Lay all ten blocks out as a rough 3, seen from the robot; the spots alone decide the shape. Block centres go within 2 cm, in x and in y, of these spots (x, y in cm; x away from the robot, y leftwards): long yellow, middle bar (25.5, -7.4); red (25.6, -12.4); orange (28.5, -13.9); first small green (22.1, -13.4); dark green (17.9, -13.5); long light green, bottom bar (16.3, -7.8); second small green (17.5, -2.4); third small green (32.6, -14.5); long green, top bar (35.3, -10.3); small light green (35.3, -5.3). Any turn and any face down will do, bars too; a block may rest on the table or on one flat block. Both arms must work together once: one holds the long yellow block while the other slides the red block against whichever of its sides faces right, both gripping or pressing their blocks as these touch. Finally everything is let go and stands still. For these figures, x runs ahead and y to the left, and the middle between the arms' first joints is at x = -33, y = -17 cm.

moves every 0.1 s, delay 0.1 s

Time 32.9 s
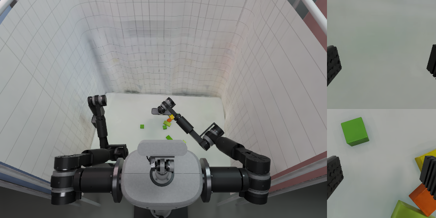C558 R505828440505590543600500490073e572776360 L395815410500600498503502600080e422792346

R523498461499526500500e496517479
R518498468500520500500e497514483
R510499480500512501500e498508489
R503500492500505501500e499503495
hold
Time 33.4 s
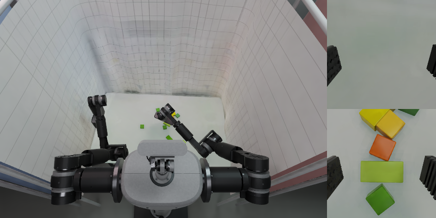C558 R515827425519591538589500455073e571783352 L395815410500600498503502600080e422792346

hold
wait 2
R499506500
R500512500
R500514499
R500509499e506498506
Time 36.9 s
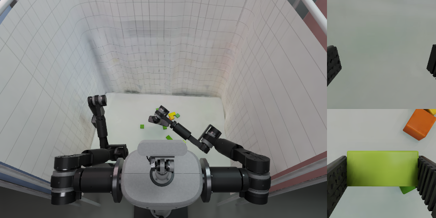C558 R497830420509591540598499480056e570778357 L395815410500600498503502600080e422792346

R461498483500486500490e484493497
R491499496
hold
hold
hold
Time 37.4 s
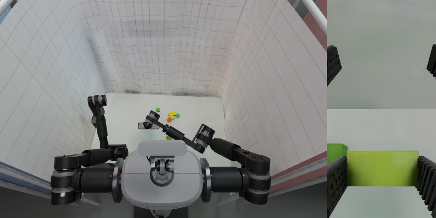C558 R481829413500591542600499501056e562775356 L395815410500600498503502600080e422792346

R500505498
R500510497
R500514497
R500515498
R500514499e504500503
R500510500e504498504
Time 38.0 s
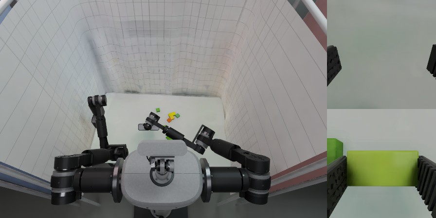C558 R481835412499591541600500501056e562775355 L395815410500600498503502600080e422792346

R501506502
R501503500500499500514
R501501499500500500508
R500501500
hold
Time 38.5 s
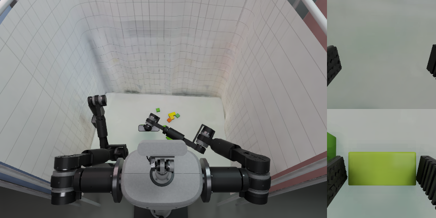C558 R481837413500591542600500501065e563775356 L395815410500600498503502600080e422792346

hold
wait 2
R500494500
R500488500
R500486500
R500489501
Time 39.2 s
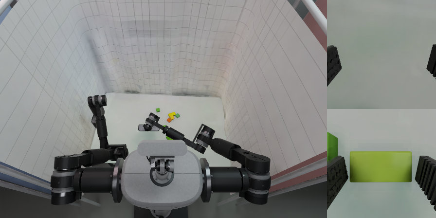C558 R481834412500591542600499501064e563774356 L395815410500600498503502600080e422792346

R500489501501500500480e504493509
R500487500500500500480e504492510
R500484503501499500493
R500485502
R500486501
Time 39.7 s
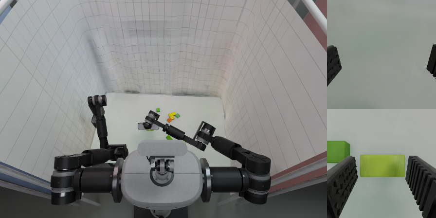C558 R481828412499591542600500501046e564772359 L395815410500600498503502600080e422792346

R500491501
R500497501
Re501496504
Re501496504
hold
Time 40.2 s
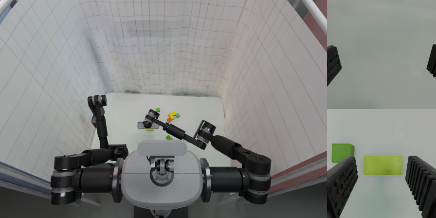C558 R481824412499591542600500502045e564771361 L395815410500600498503502600080e422792346

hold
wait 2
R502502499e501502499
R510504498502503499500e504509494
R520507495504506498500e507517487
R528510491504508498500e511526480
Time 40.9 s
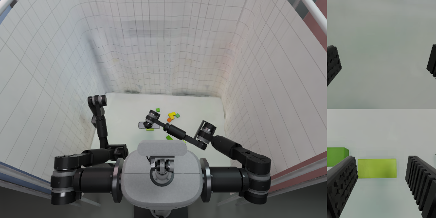C558 R484825413502589545600499499045e566773359 L395815410500600498503502600080e422792346

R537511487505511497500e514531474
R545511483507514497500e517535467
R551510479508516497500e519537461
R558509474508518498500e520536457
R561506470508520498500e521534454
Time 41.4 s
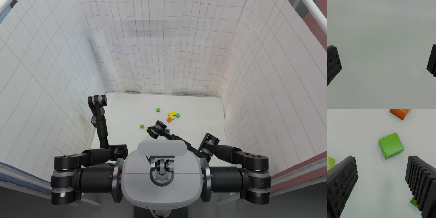C558 R507828406519582555596495474045e573789344 L395815410500600498503502600080e422792346

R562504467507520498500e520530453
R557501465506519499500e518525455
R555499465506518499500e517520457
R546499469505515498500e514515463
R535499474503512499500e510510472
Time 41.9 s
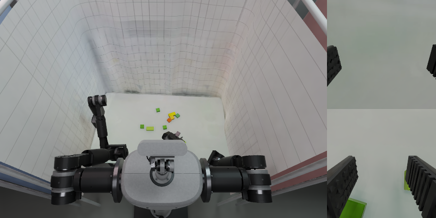C558 R538827391541572555581499441045e583802323 L395815410500600498503502600080e422792346

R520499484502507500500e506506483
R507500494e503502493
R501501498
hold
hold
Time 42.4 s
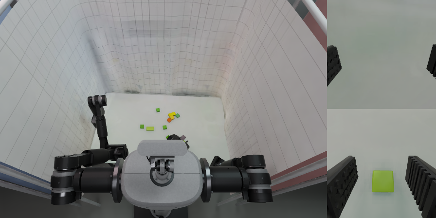C558 R545826386547571553575500434045e585804316 L395815410500600498503502600080e422792346

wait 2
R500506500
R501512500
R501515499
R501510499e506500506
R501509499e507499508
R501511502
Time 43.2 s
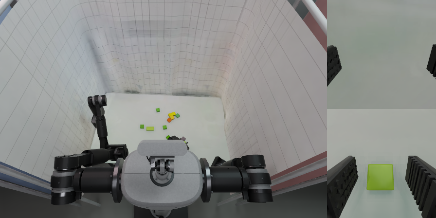C558 R546832385547571552575500433045e587805315 L395815410500600498503502600080e422792346

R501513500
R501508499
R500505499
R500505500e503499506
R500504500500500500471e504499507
